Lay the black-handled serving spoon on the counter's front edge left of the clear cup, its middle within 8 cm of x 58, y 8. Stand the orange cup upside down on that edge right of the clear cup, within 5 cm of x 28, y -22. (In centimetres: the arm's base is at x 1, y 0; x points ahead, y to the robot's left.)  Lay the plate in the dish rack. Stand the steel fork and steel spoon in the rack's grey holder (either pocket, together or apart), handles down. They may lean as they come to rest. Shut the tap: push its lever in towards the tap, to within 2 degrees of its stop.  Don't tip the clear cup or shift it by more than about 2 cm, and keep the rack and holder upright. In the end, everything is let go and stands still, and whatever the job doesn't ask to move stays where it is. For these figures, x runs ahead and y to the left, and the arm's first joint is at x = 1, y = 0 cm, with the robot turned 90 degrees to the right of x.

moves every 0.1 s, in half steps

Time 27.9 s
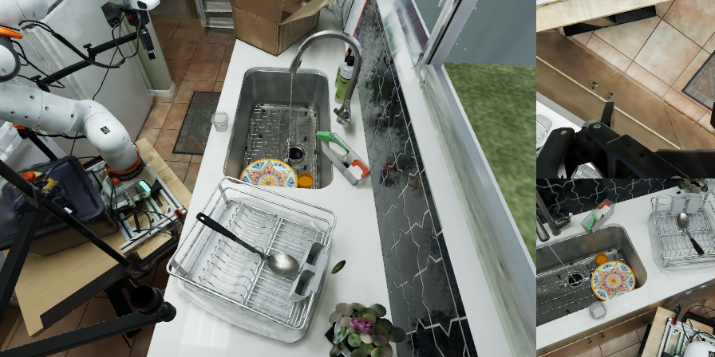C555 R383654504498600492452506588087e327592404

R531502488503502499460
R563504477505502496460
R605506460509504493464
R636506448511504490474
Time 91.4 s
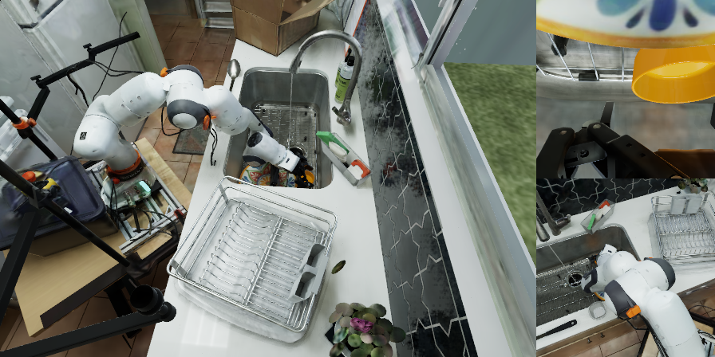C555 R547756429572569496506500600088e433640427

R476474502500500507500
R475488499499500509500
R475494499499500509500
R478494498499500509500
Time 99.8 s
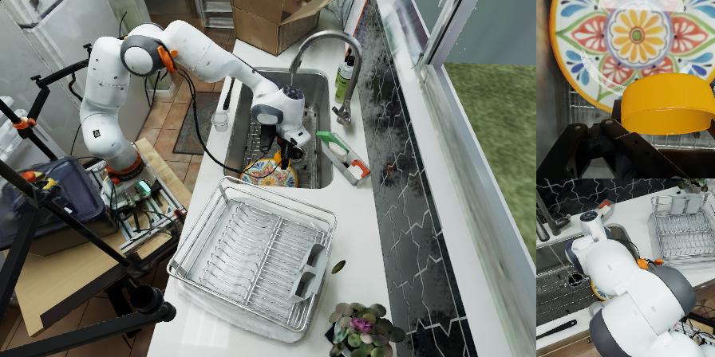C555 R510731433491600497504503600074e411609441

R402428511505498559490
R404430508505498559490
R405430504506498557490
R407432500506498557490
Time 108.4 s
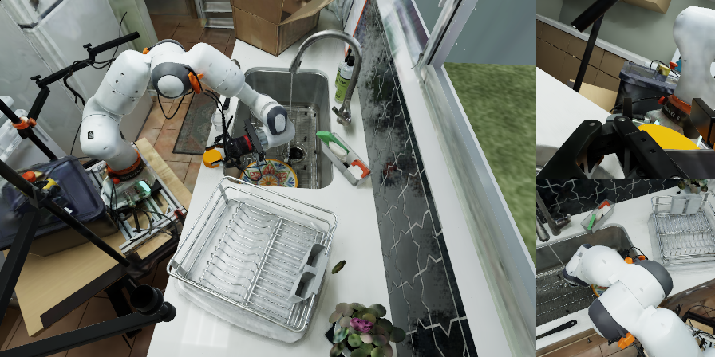C555 R441699414411492456461465585058e423624439

R537518504535450495500
R547520514535450493500
R561524527535450488500
R571526538534450486500
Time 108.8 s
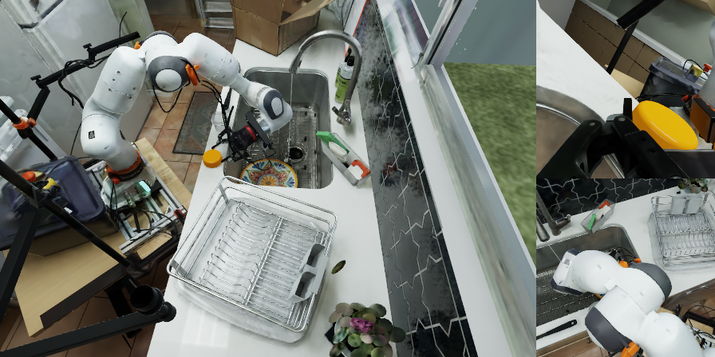C555 R449702419424507436441452565058e419620443

R584528550534452483500
R593528558533452480500
R604530564533452480500
R608532569533452480500
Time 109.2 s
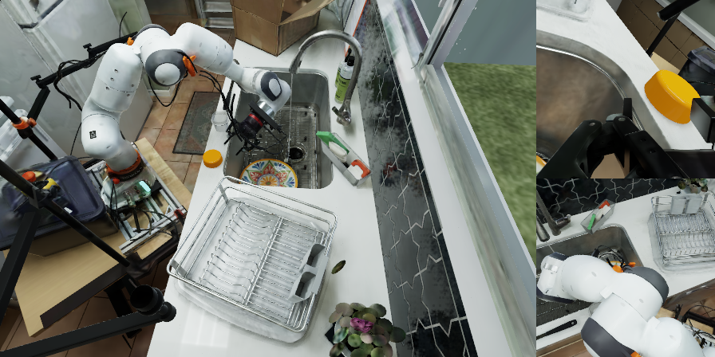C555 R461705429440526424424450543058e416617446

R611532571533454480500
R612532574533454480500
R612536574534456478500
R609538575532456477500
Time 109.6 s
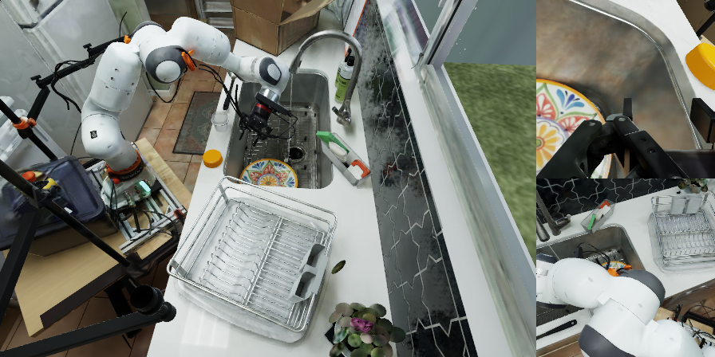C555 R474709439457544421414454522058e415617448

R606544573530462476500
R603548573532466475500
R600558571531472472500
R598564570529476471500
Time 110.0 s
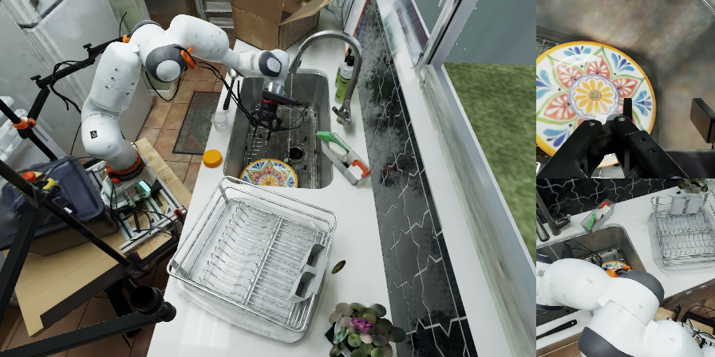C555 R490716452477565427406467501058e414616449

R593576567528484468500
R591586566529492466500
R586598563529500466500
R581606563530506465500
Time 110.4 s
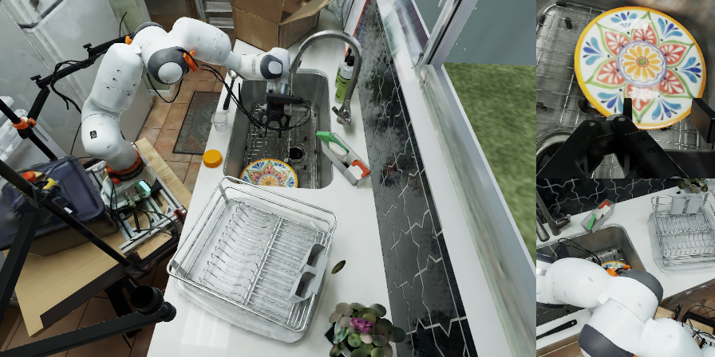C555 R502726461491578438401484495058e416618449

R572606559528510468500
R563600559529510471500
R553590555526510476500
R546582551523508477500
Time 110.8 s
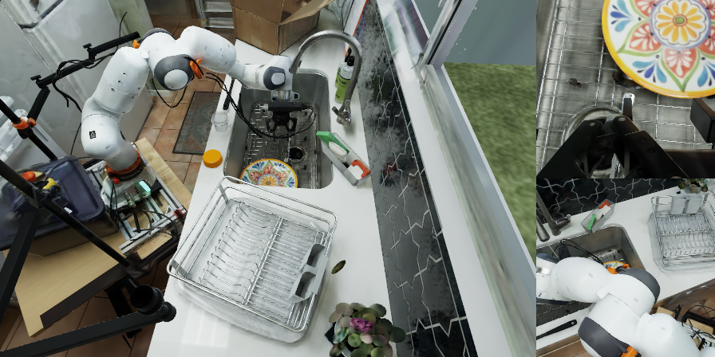C555 R511737468500586450400500501058e420623448

R541572545520508482500
R537566543517506482500e523536500
R533560538516504484500
R531556535515502486500
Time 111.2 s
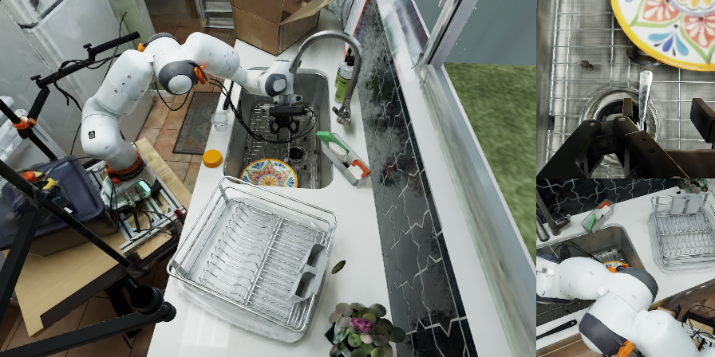C555 R515743472504590457401508507058e422626447

R529552529512500488500
R526548527509498489500
R519540523505496491500
R514534520504496493500
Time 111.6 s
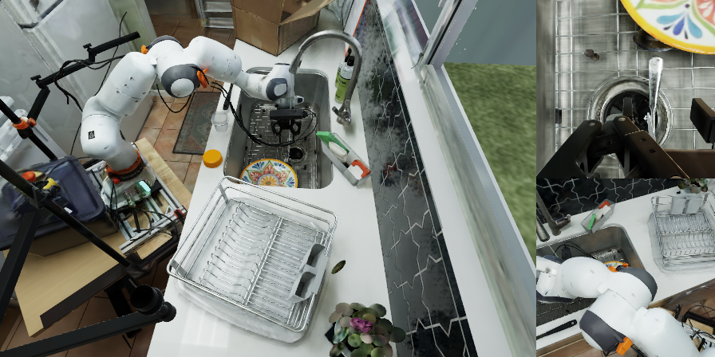C555 R518748475507592462401512511058e423628447

R510526515500494496500
R509524512500494496500
R507522511499492497500
R507524511499492497500
R506524510499492497500
R506524510499492497500
R506524510499492497500
R506524510499492497500
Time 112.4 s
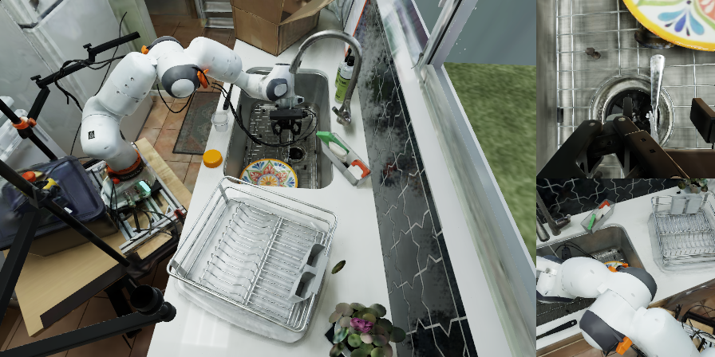C555 R519748475508592462401513511058e424628447

R506524510499492497500
R504522509499492497500
R503514507
R502506504
